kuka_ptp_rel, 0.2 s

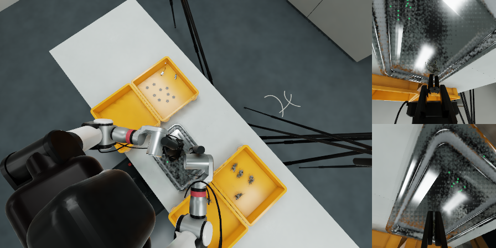R joints -49 -21 37 -84 -39 87 21, 304 -41 55, 0 0 -100, -86 -51 0, 3. L joints -33 21 -34 -111 26 81 -81, 280 6 109, 10 -18 -98, 86 52 0, 19. Camera 301 -21 1019, 12 14 -98, 78 -63 0

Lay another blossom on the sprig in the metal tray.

R: GRIP(0.0)
L: PTP_REL {A1 0.15, A2 -0.07, A3 0.36, A4 0.22, A5 0.12, A6 -0.20, A7 0.19}
L: GRIP(13.3)
